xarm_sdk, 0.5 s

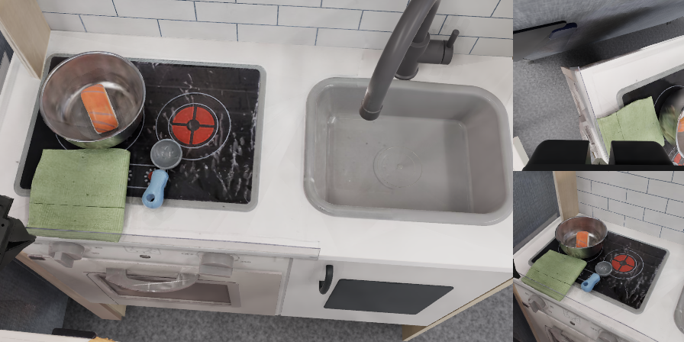R 237 115 124, 37 8 -93, 90 -29 33, 0. Camera 84 -128 675, 40 3 -91, 7 -100 0
arm.set_servo_cartesian([236.6, 114.7, 123.9, 160.3, -10.3, 76.0])
arm.set_gripper_position(0)

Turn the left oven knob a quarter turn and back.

arm.set_servo_cartesian([228.6, 126.8, 84.7, 155.2, -2.0, 90.0])
